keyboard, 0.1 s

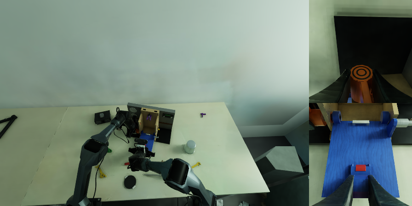R -60 876 366, 13 75 65, 98 0 -20, 18. L -133 884 503, 22 97 8, 18 -12 98, 28. Camera 936, 1 75 66, 100 -1 0

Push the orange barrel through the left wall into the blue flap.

R> x18 L> d4 s1 x28
